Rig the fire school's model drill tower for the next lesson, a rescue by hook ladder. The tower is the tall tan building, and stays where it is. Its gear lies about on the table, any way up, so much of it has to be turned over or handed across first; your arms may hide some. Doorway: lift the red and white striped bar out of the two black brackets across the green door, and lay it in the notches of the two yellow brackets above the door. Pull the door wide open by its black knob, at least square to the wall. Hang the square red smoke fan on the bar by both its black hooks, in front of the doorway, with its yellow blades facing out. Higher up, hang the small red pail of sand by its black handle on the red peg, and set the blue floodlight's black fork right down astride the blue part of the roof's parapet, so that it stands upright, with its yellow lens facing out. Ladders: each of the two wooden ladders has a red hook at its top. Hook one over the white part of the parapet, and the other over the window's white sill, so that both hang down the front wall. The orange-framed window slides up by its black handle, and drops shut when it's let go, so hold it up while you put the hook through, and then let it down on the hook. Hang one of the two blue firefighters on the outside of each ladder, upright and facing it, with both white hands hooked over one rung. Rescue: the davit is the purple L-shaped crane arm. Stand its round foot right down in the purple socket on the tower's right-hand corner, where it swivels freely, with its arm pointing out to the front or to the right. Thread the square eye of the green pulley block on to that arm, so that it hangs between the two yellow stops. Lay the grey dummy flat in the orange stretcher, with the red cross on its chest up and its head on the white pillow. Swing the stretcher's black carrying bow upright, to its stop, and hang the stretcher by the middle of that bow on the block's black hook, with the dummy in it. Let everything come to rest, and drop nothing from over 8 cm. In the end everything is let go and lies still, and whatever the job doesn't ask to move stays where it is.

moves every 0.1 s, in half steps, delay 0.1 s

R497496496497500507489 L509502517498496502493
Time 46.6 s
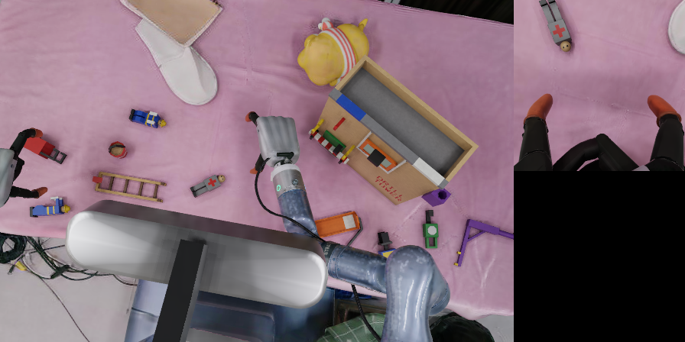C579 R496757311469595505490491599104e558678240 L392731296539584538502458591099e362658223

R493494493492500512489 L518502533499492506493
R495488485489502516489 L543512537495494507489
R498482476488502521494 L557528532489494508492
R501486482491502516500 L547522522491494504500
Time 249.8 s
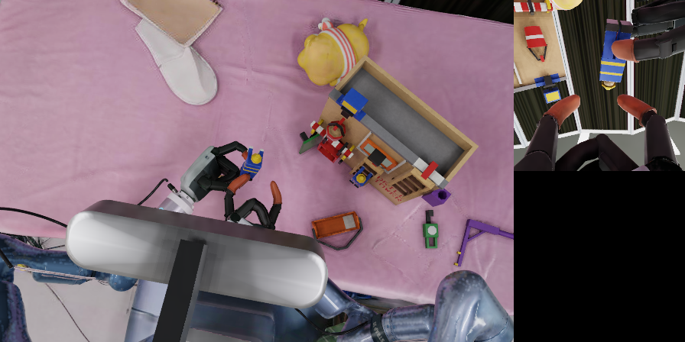C579 R500713283523505597403489523043e576675229 L496727291594467492517525595022e395694248

L516486499495502493490
L513490502497502494490
L508494501
L508494499497502496490
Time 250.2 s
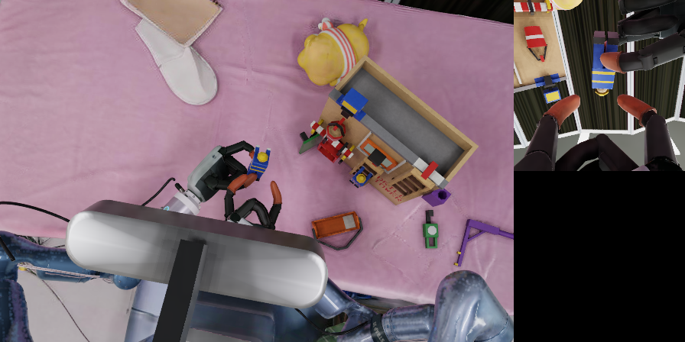C579 R500713283523505597403489523043e576675229 L499724291592463491520527594022e397694249

L508490499497502494490
L508488497497504494490
L508490497497504494490
L506494499
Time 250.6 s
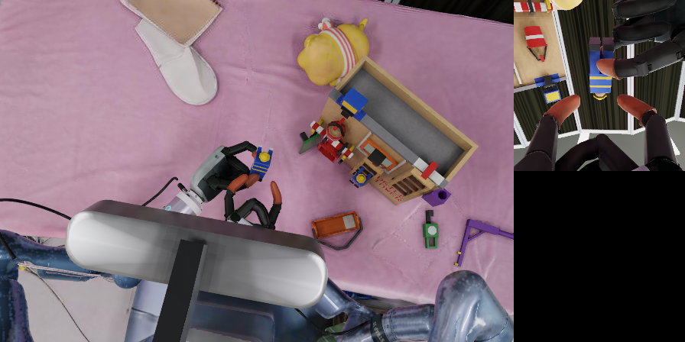C579 R500713283523505597403489523043e576675229 L500723291591459491523529593022e397694249

L504496499
L502498500
hold
hold
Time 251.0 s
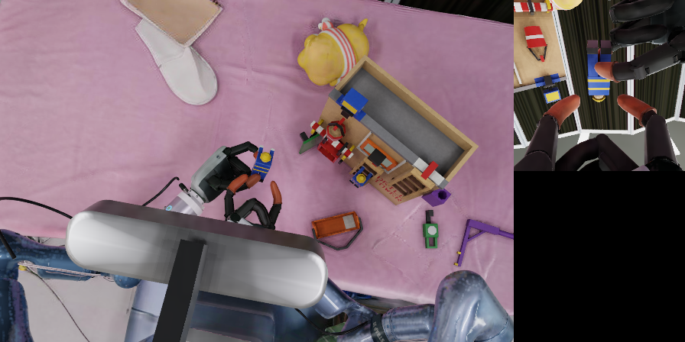C579 R500713283523505597403489523043e576674229 L500722290590459490523529593022e397694250

R501500504
R501500508
R502500512
R502498510
R501498508500502502500
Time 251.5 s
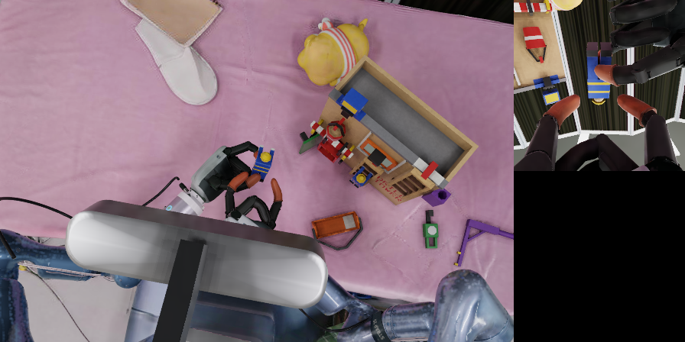C579 R500714285523505597403489523043e576674229 L500722290590458490523529593022e397694250

R502498510
R502498510
R501498508
R501498508
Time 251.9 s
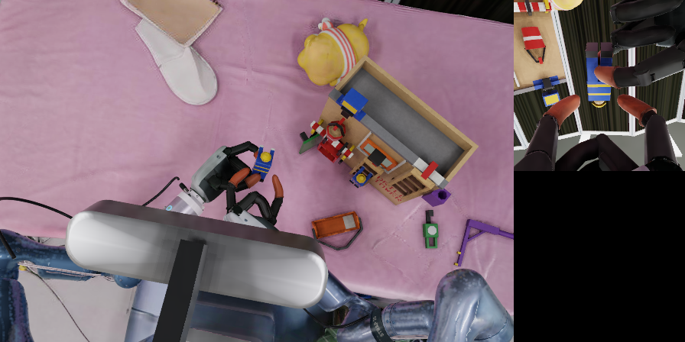C579 R501714286524505597404488524043e576674230 L500722290590458490523529593022e397694250

R502498510
R502498512
R501498508
R501498508
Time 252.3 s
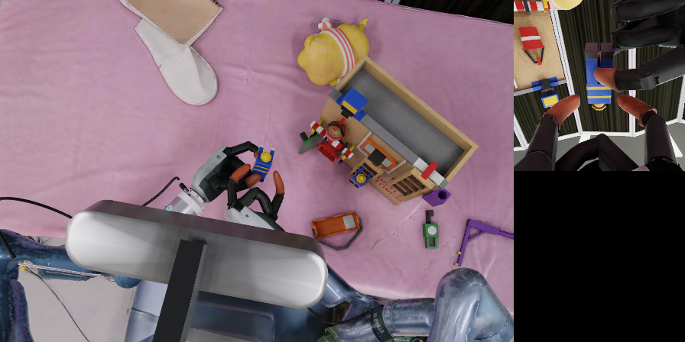C579 R501714288524505597404488524043e575673230 L500722290590458490523529593022e397694250

R502500510
R503498514
R501498508
R501498508
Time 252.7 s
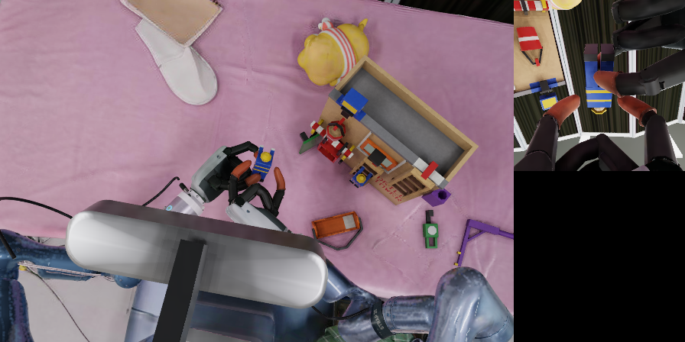C579 R501714290524505597404488524043e575672230 L500722290590458490523529593022e397694250

R502500510
R502498510
R501498506500500502460
R500498502500500502460
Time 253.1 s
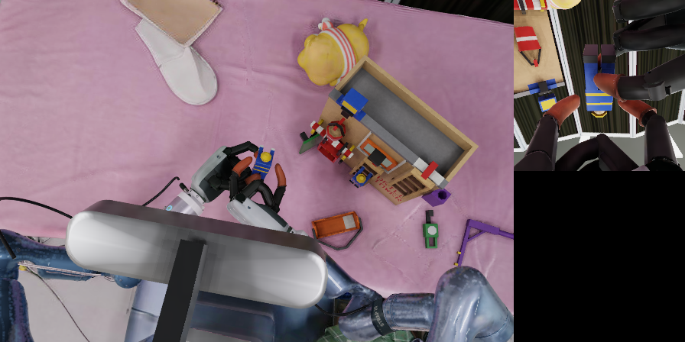C579 R502714291524505597404488524035e575672231 L500722290590458490523529593022e397694250

R498496500500500500477
R498498500500500500477
R498498500500500502477
hold
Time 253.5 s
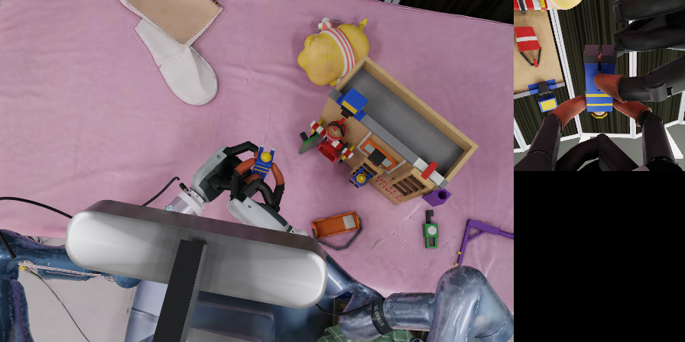C579 R502714292524505597404488524028e575672231 L500722290590458490523529593022e397694250

hold
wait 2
L500502500500500500521
L500502500500500500521
L500502500498500500514
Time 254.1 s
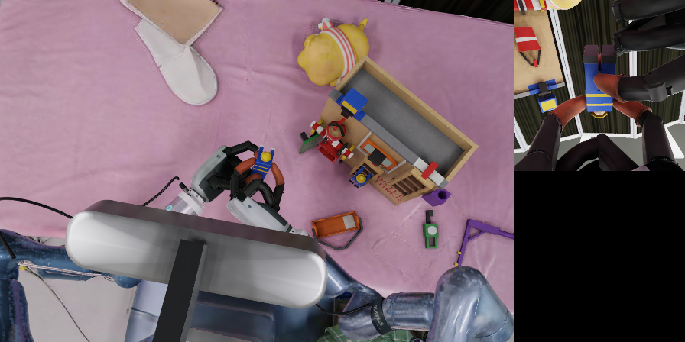C579 R502714292524505597404488524028e575672231 L500722290590458490523529593027e397694250

L498502502498500500506
hold
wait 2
L488504502
L478510502
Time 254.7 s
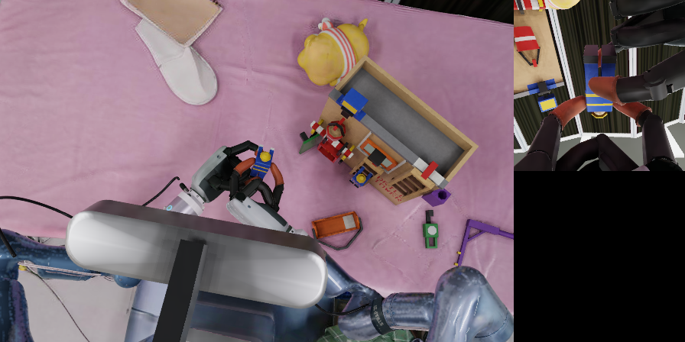C579 R502714292524505597404487524028e575672231 L500722291590458490524529593034e397694250

L466518504
L460520503
L464518503
L470514503
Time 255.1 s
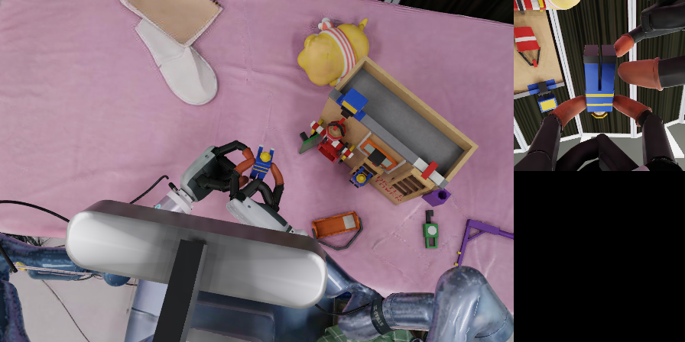C579 R502714292524505597404487524028e575672231 L494725291590458490524530592034e394693248

R516500499502506498490 L482508503
R530502498504512497490 L494504501
R549504489506516497490
R561506479506518497490
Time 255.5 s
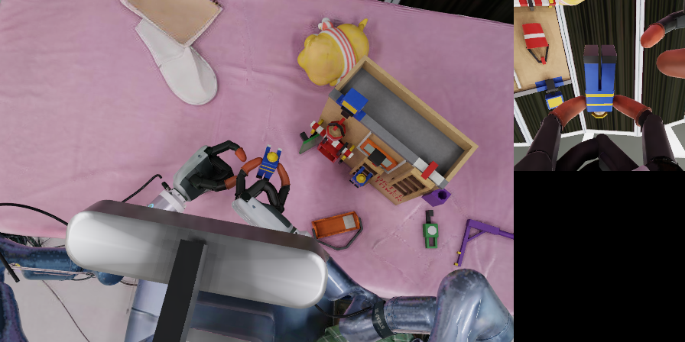C579 R506714291529502596405489529028e576673229 L491727292590458490524529593034e392692248

R542504484502512500490
R541502482502510498490
R556502473505514495490
R566506472505516495490
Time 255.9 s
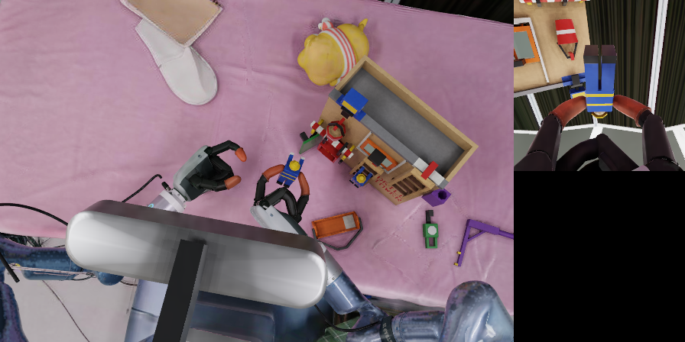C579 R516715287538499592408491538028e580676224 L491727292590458490524529593034e392692248

R564504470505514495490
R563502468505514495490
R565504468505516495490
R565504468503516493490
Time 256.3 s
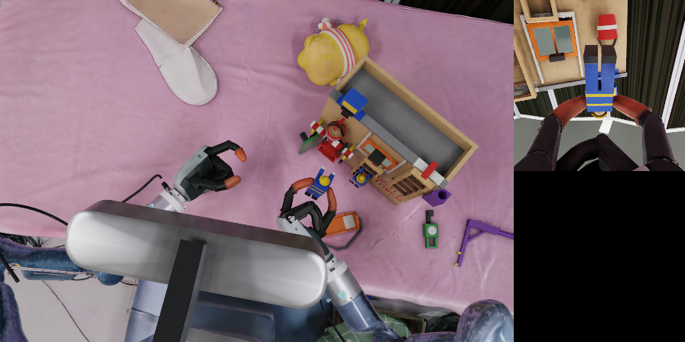C579 R529716281548494588412493548028e585678216 L491727292590458490524529593034e392692248

R567504467503514493490
R565502466505514493490
R568502469504514491490
R568502471502514491490
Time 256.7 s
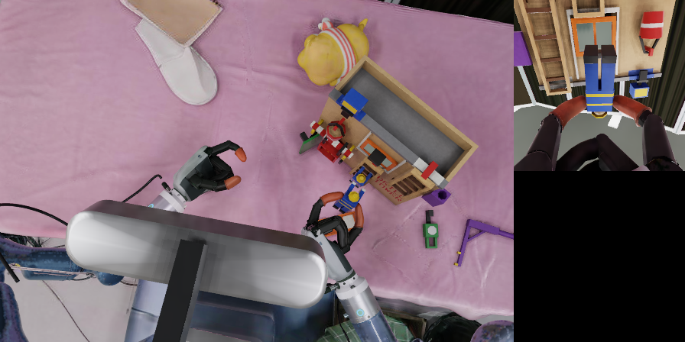C579 R542718274556490582417496556028e589679209 L491727292590458490524529593034e392692248

R564500474502514491490
R538498485503508495490
R532498498501506496490
R536498506501506496490
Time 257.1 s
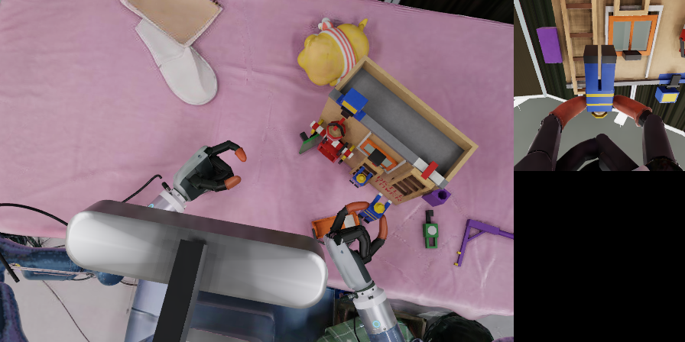C579 R553718270562486577422499562028e591679204 L491727292590458490524529593034e392692248

R540498507501508496490
R532496506503506495490
R521496504
R516498507
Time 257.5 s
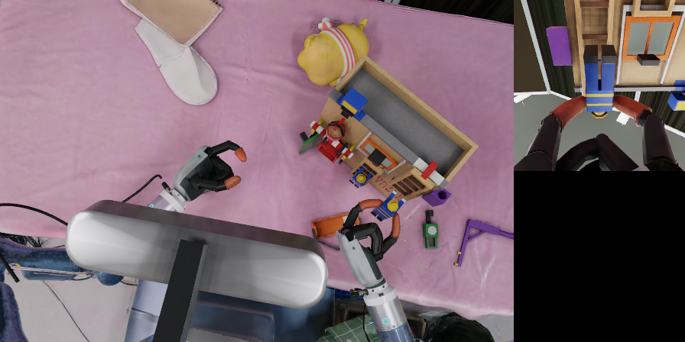C579 R559718271564484575424500565028e592677203 L491727292590458490524529593034e392692248

R514496512
R512496512
R510496510
R508496511
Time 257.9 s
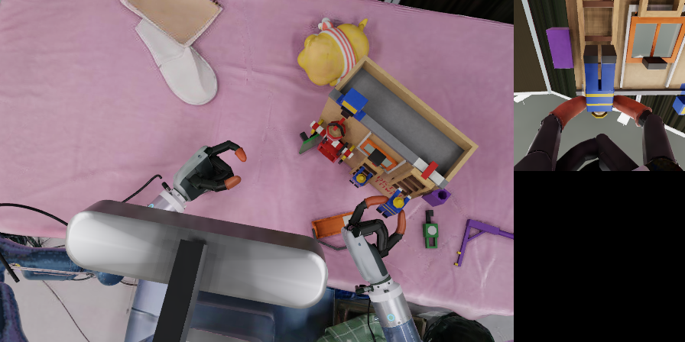C579 R561718273565484574425500566028e592676204 L491727292590458490524529593034e392692248

R508496511
R510496510
R507496507
R503496504
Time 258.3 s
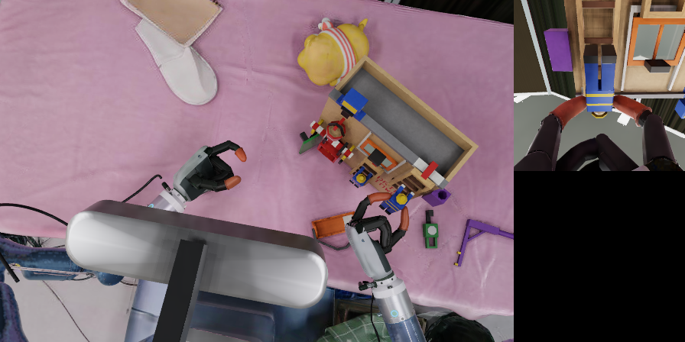C579 R563718274565484574425500566028e592675204 L491727292590458490524529593034e392692248

hold
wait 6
R503500504
R507500507
R508500509
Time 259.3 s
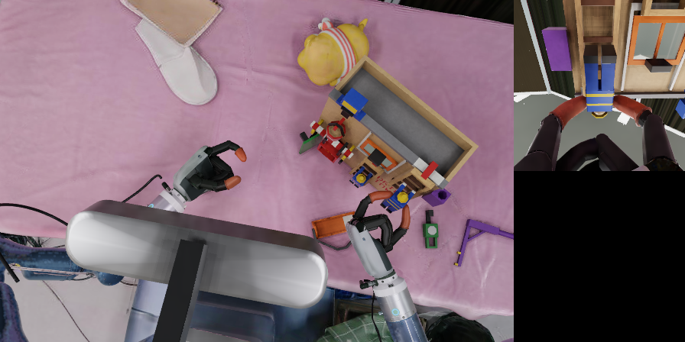C579 R563718275565483574424500566028e592675204 L491727292590458490524529593034e392692248

R508500509
R507500507
R510500508
R508500509
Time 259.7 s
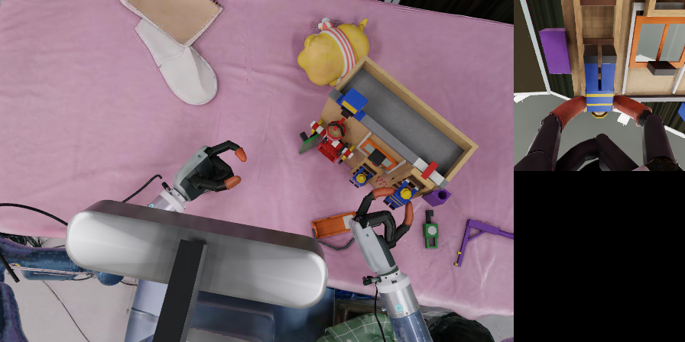C579 R565718277565483574424500566028e592674205 L491727292590458490524529593034e392692248

R508500509
R507502507
R510502508
R507500507
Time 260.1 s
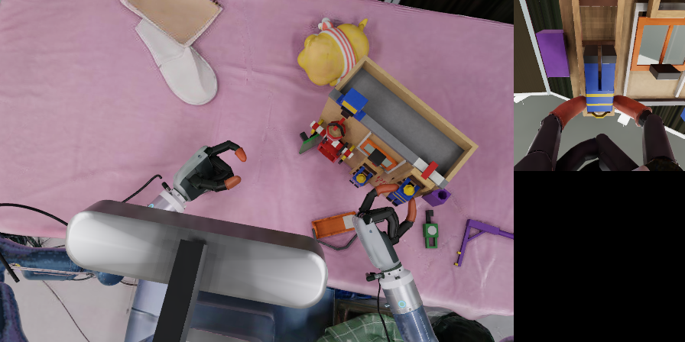C579 R566718278565483574424500566028e592674205 L491727292590458490524529593034e392692248

R507500507
R507500507
R505500505
hold
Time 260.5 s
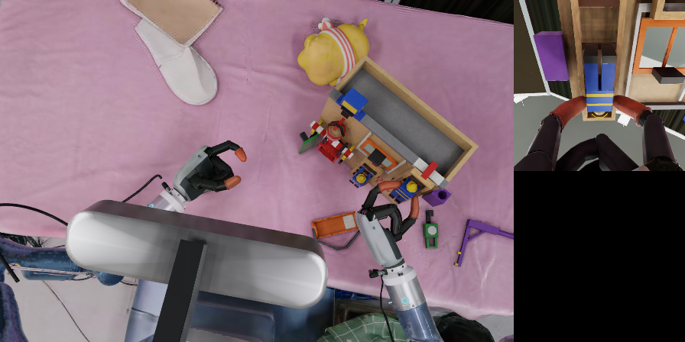C579 R567718280565483574424500566028e592673206 L491727292590458490524529593034e392692248

hold
R500506500
R500510500
R500510498
